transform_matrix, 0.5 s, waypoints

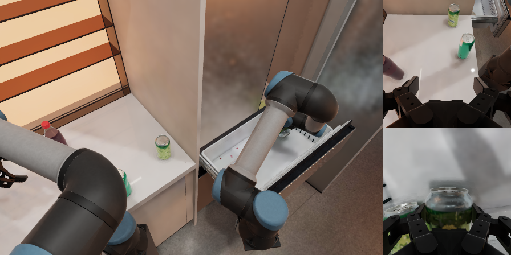R 602 -604 96, 4 -2 -100, -33 94 -3, 64. L 168 527 609, 33 -53 -79, -85 -53 0, 85. Camera -296 42 1312, 63 -7 -78, -11 -99 0
right matrix: -0.943 -0.331 0.038 0.602 -0.332 0.943 -0.019 -0.604 -0.030 -0.030 -0.999 0.096; gripper: 0.064
left matrix: 0.416 -0.849 0.326 0.168 -0.666 -0.528 -0.526 0.527 0.619 0.002 -0.785 0.609; gripper: 0.085

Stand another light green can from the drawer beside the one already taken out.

right matrix: -0.834 -0.552 0.017 0.538 -0.551 0.831 -0.077 -0.541 0.028 -0.074 -0.997 0.214; gripper: 0.045
left matrix: 0.416 -0.849 0.326 0.168 -0.666 -0.528 -0.527 0.527 0.619 0.002 -0.785 0.609
